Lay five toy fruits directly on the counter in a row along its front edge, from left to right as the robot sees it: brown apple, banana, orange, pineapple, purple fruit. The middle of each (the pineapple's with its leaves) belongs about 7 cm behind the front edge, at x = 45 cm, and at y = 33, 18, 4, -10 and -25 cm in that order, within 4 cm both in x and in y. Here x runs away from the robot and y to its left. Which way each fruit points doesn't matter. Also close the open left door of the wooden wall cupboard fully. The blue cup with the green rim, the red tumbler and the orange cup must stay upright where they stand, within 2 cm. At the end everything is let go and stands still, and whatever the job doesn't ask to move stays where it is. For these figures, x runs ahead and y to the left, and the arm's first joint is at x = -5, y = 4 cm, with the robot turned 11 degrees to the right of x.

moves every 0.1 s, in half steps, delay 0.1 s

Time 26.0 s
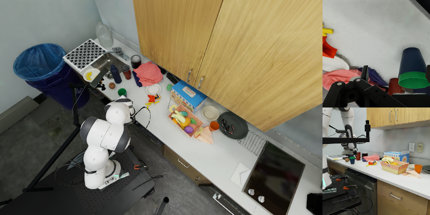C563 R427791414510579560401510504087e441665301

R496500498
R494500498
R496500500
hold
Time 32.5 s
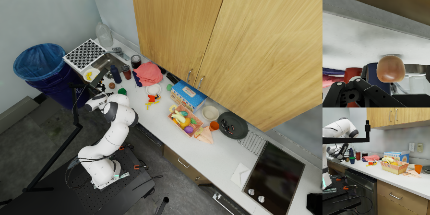C563 R376811455515559579402498521087e444706344

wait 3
R504504530
R510510560
R513514581
R510522590
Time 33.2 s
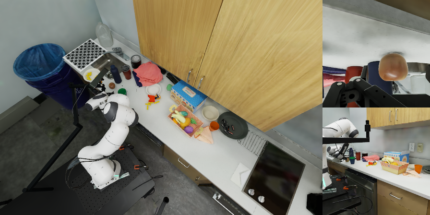C563 R378810457516558580402498522087e444706344

R499532584
R490538563
R485546553494496500500
R487548547494496500500
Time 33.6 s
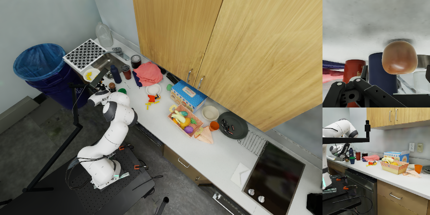C563 R381808467517557581402498522087e442708346

R489548545494498502500
R491546543494498502500
R490544537494498502500
R490544533494496500500
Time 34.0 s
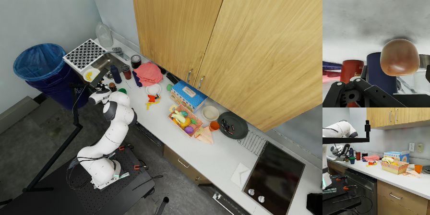C563 R381809470517557581402497522087e441711347

R492544533494496500500
R492544533494496500500
R492544531
R490544525
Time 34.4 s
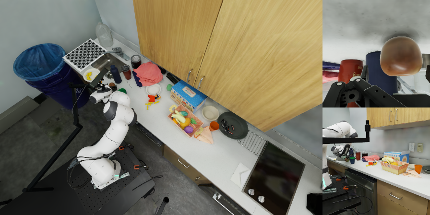C563 R382809474516557581402497522087e440713348

R489546519
R489544515
R489544515
R489542513
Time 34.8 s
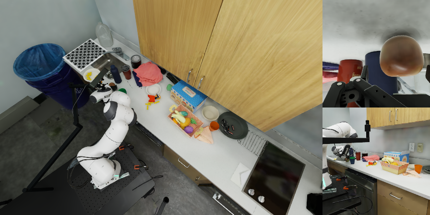C563 R382810475516557581402497522087e440714349

R489542513
R491540513
R495532510
R498520506
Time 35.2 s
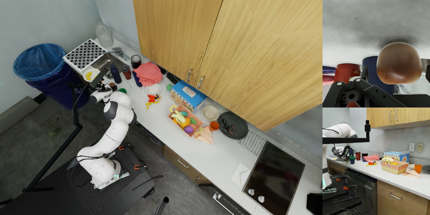C563 R381813476515558580402498520087e439717350

R500508504
R502496502
R502490500
R500488498
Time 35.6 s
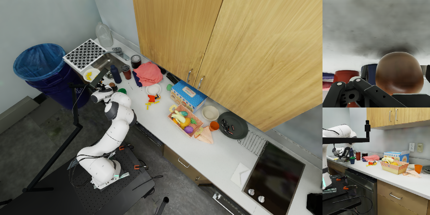C563 R380816477515560579402497521087e439720351

R500490496
R500490496
R500490496
R502492496
R502492496
R504494496
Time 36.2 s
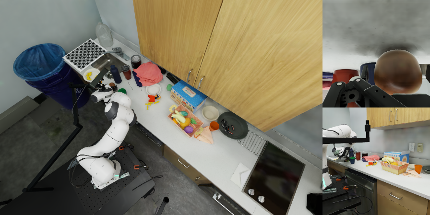C563 R380816477515559579402497520087e439720351

R504494496
R504496494
R504498494
R504500494
R506500496
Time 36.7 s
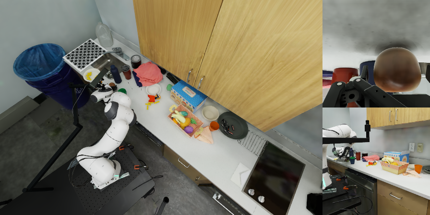C563 R380815477515559579402497520087e439719351

R506502496
R506502498
R504502500
hold
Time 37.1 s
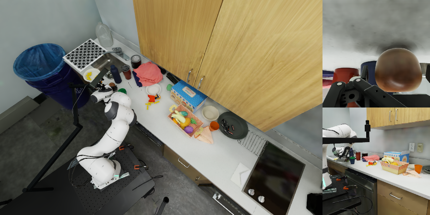C563 R380815476515559579402498520087e439719350

hold
hold
R500500502502502500460
R500500502502502500460
R498500502502502500460
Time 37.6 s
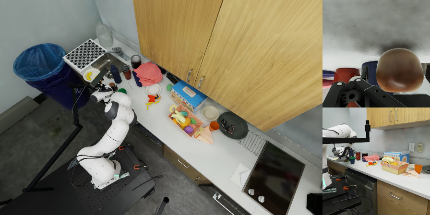C563 R381815476515559579402498520079e440719350

R496500502502500500460
R496500502500500500460
R496500502500500500460
R494486496504506498460
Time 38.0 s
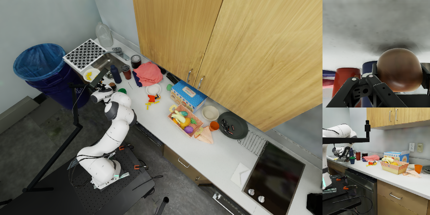C563 R381815476515559579402498521061e439719350

R491470491508514496460
R487464479510516495490
R480458471510514495490
R479464459508510497490
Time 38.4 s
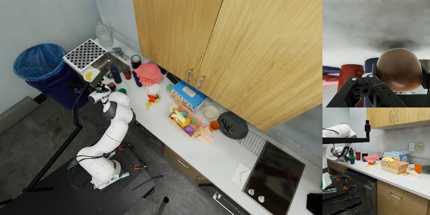C563 R380813475522556580404499527061e438717351

R485472453504508500490
R494482440
R500488434498502504490
R513490421494500506490
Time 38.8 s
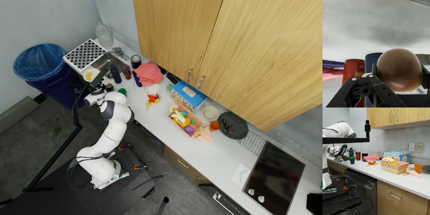C563 R377810469526553581405499531061e437712350

R525492412495498508490
R538490405493496508490
R546488403493496508490
R535484424495494508490
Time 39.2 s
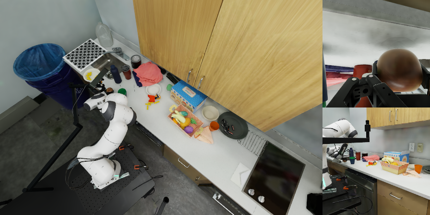C563 R381811457524556579405497532061e441707346

R533482428497494508490
R532480430497494508490e539446445
R526480440497494508490e531450450
R532476438497494508490
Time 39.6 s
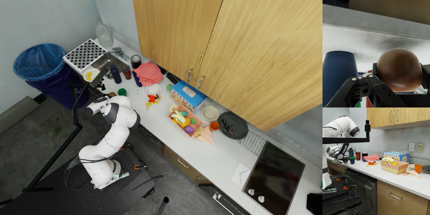C563 R387812446523559577405495532061e447702340

R540472437497494508490
R535470446499494508490
R543468445498498506490
R547468445498500506490
